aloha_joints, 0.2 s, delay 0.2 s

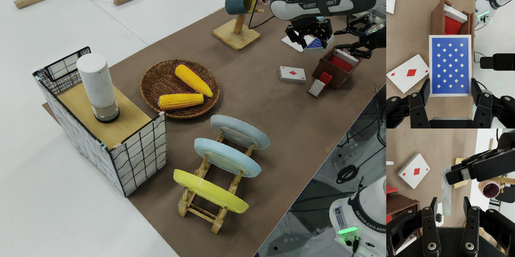R joints 9 -14 47 -137 -64 143 15, 384 53 206, 82 3 -58, 58 2 82, 46. L joints -22 13 3 -104 -33 88 71, 436 91 168, -53 -37 -76, -82 -3 58, 66. Camera 246 960 732, 35 -45 -82, -72 -69 7
[-0.390, 0.223, 0.045, -1.812, -0.568, 1.542, 1.243, 0.75, 0.165, -0.239, 0.821, -2.394, -1.114, 2.501, 0.266, 0.52]

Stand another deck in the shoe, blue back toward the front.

[-0.394, 0.222, 0.049, -1.813, -0.566, 1.549, 1.243, 0.29, 0.132, -0.172, 0.836, -2.374, -1.207, 2.496, 0.326, 0.52]
